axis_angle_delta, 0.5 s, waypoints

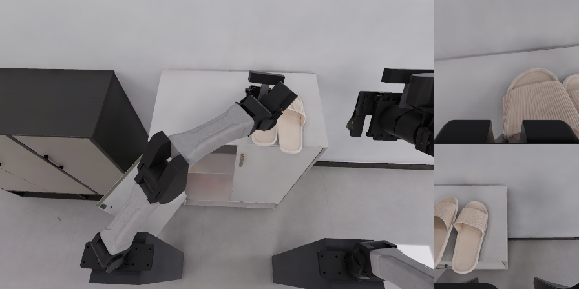R 298 -305 211, 74 0 -68, 0 -100 0, 73. L 446 -41 65, 83 10 -55, 1 -99 -16, 4. Camera -33 37 736, 46 3 -89, 4 -100 -1

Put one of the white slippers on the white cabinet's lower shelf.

right position: 0.0 0.0 0.0; gripper: 7.4
left position: -0.3 0.7 4.1; rotation: -0.41 -0.81 0.41 2.5; gripper: 0.0
